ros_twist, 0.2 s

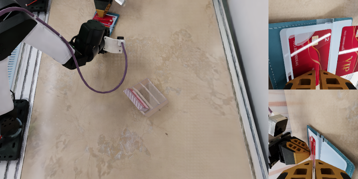R 295 59 51, 28 85 -45, -15 -43 -89, 0. L 270 170 26, -19 -67 -71, -20 -68 70, 0. Camera 382 -537 753, 2 44 -90, 100 -3 1

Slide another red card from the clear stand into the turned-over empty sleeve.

right_twist: {linear: {x: -0.006, y: 0.000, z: 0.013}, angular: {x: 0.03, y: -0.04, z: 0.04}}
right_gripper: {position: 0.000}
left_twist: {linear: {x: 0.000, y: 0.003, z: 0.000}, angular: {x: 0.00, y: 0.00, z: 0.00}}
left_gripper: {position: 0.000}
